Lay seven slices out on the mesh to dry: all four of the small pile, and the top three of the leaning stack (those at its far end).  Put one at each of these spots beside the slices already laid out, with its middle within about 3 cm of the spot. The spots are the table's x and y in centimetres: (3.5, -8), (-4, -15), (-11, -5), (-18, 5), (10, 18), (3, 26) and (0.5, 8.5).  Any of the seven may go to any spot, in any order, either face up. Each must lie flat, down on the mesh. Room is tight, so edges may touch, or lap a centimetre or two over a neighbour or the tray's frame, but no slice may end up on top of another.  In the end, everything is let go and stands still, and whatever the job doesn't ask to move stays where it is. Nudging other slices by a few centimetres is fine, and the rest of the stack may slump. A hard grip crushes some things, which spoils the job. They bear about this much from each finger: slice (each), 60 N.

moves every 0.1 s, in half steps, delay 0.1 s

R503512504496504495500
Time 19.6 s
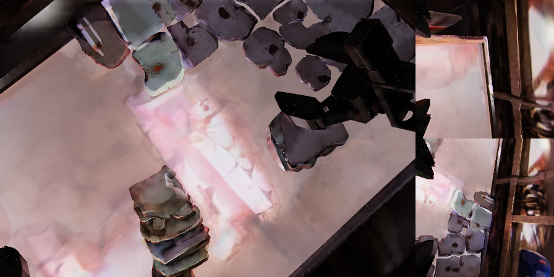C573 R531720344432558545556501583082e609707253 L406752276457557570585499553082e482714165

R503524506489508492500
R508548515478518481493
R513574523475524480493
R500540513481514485494
R509564514464524474489e547440648
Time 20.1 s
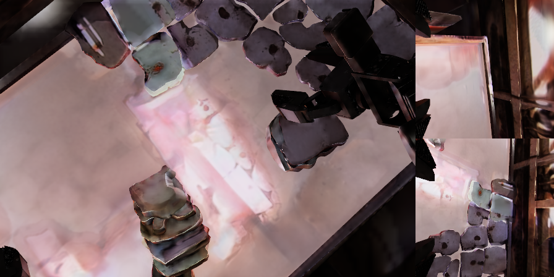C573 R531733345444572542566508575077e605708264 L406752276457557570585499553082e482714165

R533592536450542455491e538420695
R545626543429558441486e519398726
R560648548413572430489e492380750
R583656552406580422488e465376749
R617666557401586410492e433378734
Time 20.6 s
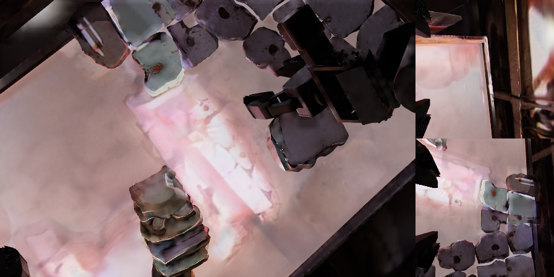C573 R522749348456584532574514566060e605701284 L406752276457557570585499553082e482714165

R642648556412582411493e429386698
R656620557429572416500e433402653
R640574548456552435500e455430596
R585530532484524466500e480464541
R522506510498504492500
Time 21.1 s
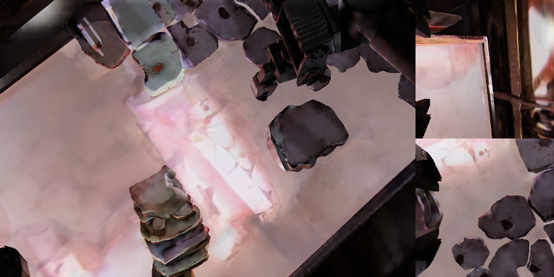C573 R540769355501600501595499531054e596689309 L406752276457557570585499553082e482714165

hold
hold
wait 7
R500512500
R502522501
R498548495
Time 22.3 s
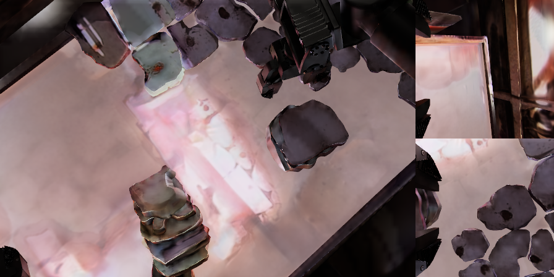C573 R542771356502600502595497531054e595688310 L406752276457557570585499553082e482714165

R492568489
R492570485e483510498
R495560488e483508498
R499542490
R493528483
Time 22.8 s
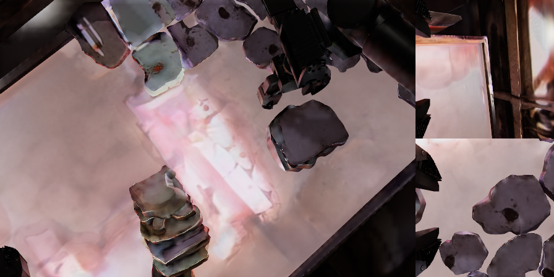C573 R542785355502600502595497531054e593690309 L406752276457557570585499553082e482714165

R497516471
R502510462
R507504463499502502500
R511502467
R508504461498502499500
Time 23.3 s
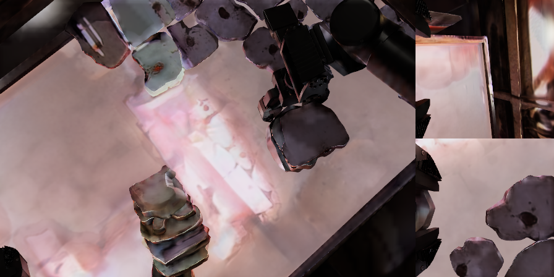C573 R543786349501600502596499529054e597692305 L406752276457557570585499553082e482714165

R505506457499504497500
R504506454499504497500
R500506450497504501500
R500500500500500500500
R500500500500500500500
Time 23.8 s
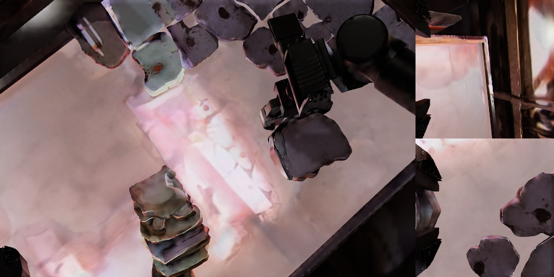C573 R544786344502600502596497527054e601694301 L406752276457557570585499553082e482714165

R498496504
R498500492
hold
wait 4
R498508504497496501500
R496516507494490503500
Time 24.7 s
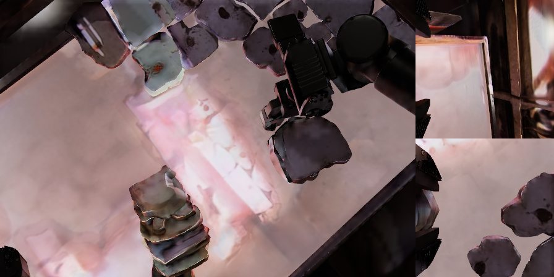C573 R544786345502600503596497527054e601694301 L406752276457557570585499553082e482714165

R495510497495494502500
R495502484498502499500
R494502474
R494502469499502502500
R494502469
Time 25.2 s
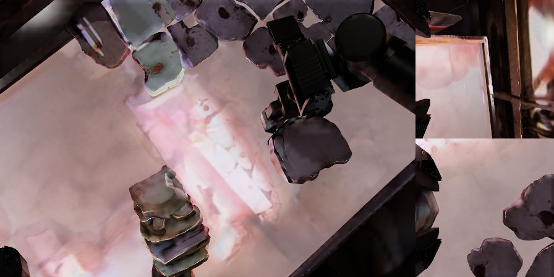C573 R544787344502600502596497527054e601694301 L406752276457557570585499553082e482714165

R496504466497502501500
R496504466
R495504463
R494504465497500501500
R494506469
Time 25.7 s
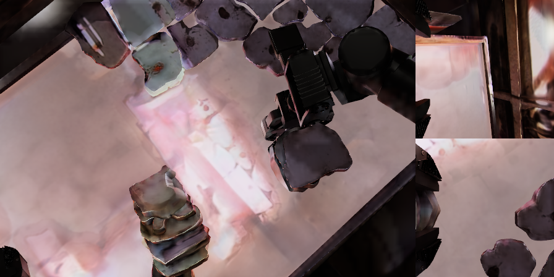C573 R544786339503600503597496525054e604695298 L406752276457557570585499553082e482714165

R492506459
R491504450496500500500
R489504444e515500490
R489504444496498498500e515496492
R494504444497496496500
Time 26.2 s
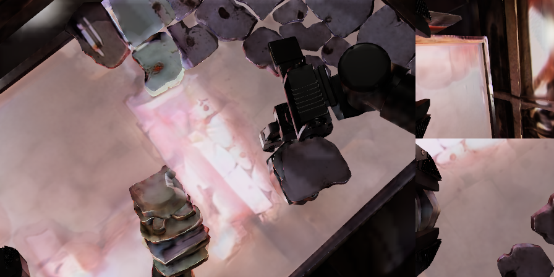C573 R543785333505600504597495523054e607695295 L406752276457557570585499553082e482714165

R493506442496496498500
R493506442494494499500
R493508442494494499500
R491508441496494500500e511494497
R490510438495494502500e514492499
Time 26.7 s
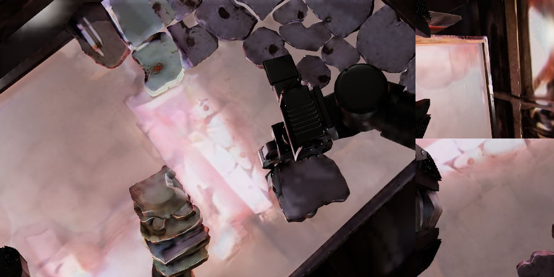C573 R542785324506600505597493525054e609695293 L406752276457557570585499553082e482714165

R493508437495490502500
R495508438495490502500
R496508441493490501500
R497508442494490499500
R497510442494490499500e508492502
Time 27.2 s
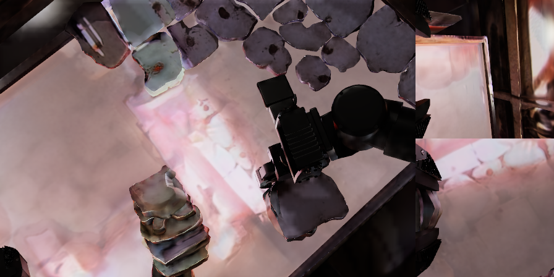C573 R541784316506600505595493531055e611694293 L406752276457557570585499553082e482714165

R497510446493492501500e508490507
R500500500500500500500
R500500500
hold
hold
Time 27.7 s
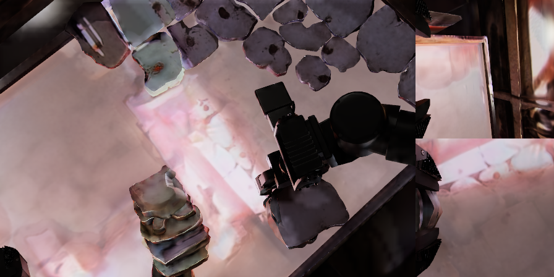C573 R540784314506600505595493531054e612692294 L406752276457557570585499553082e482714165

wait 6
R499486502
R499474506
R495446509
R496422512e519456533
R488432501502482505500e517450541
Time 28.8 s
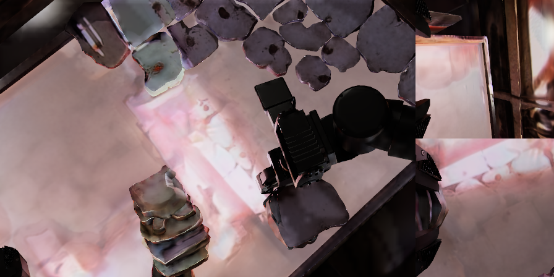C573 R540775314506600504595493531054e613689296 L406752276457557570585499553082e482714165

R482450490502462508500
R473474465501436512495
R466486457503416515495
R467492448500408516493
R466492450500408516495e472500523
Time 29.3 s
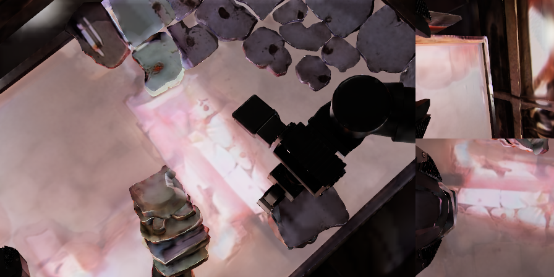C573 R534769305492600504559501581049e612683303 L406752276457557570585499553082e482714165

R463494451500410516494
R459494441499410515500
R460492440499408515494
R459488437499408518495e480452550
R470488443499416515495e484436555
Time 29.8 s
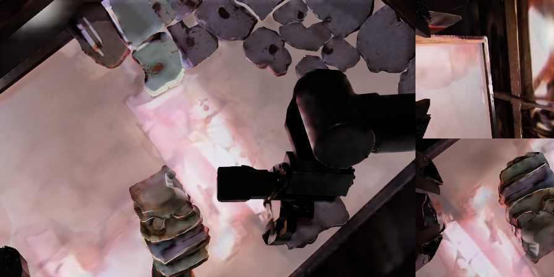C573 R525769293479598494486503599042e606683308 L406752276457557570585499553082e482714165

R483490448499426511500e484442546
R496494466500458504500
R503498486500490500500
hold
R499498506
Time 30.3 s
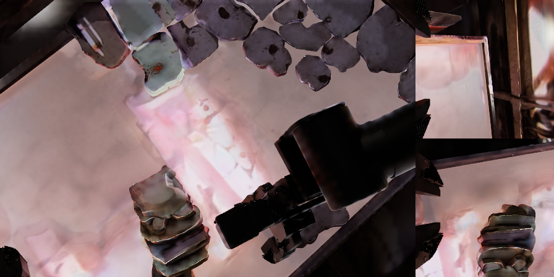C573 R523768286477596486455502589039e604675315 L406752276457557570585499553082e482714165

hold
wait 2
R501516503
R504532502
R514556496
R513570493
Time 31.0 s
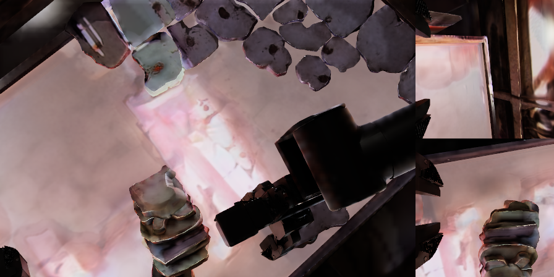C573 R523773288476596488456500590039e604676314 L406752276457557570585499553082e482714165

R515556492
R514534491
R516516500
R524506506
R531502514
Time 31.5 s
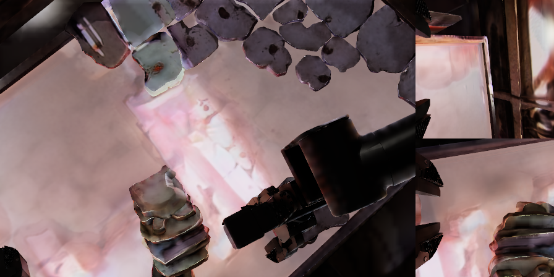C573 R527781288477596486455502590039e607676313 L406752276457557570585499553082e482714165

R532502520
R536502522
R536502526
R539504533
R539504533
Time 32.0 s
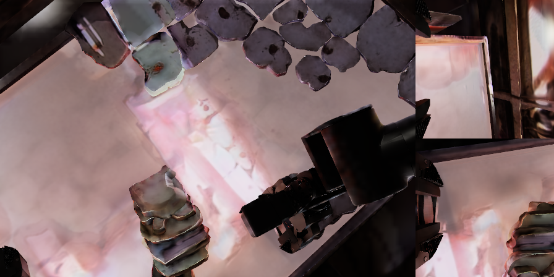C573 R533780292476596485455502589039e612669313 L406752276457557570585499553082e482714165

R543506534
R546508536
R549508536
R549508536503502495500
R547506535503502495500
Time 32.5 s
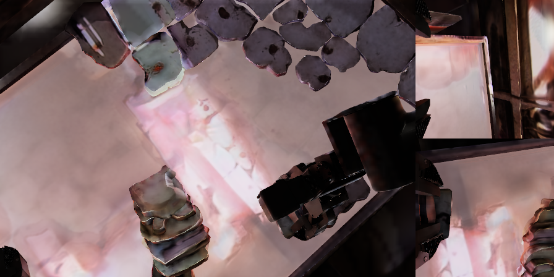C573 R539779298475595484454502589039e617663312 L406752276457557570585499553082e482714165

R545504534504502493500
R545502534504502493500
R540500531
R538502530
R537506529
